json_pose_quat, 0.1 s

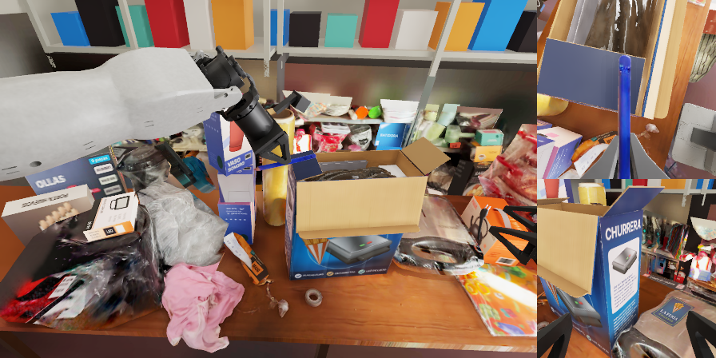R 560 -431 316, 75 65 -7, 66 -75 0, 89. L 637 30 420, 16 -54 -83, -96 -29 0, 8. Base. Camera 153 59 711, 82 1 -58, 1 -100 0
{"right": {"position": [0.560, -0.431, 0.316], "rotation": [0.239, -0.685, -0.256, -0.639], "gripper": 0.089}, "left": {"position": [0.637, 0.030, 0.420], "rotation": [0.177, 0.768, -0.568, 0.236], "gripper": 0.008}, "base": [0.000, 0.000, 0.000]}

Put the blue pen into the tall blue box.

{"left": {"position": [0.637, 0.029, 0.421], "rotation": [0.178, 0.768, -0.568, 0.237], "gripper": 0.000}}
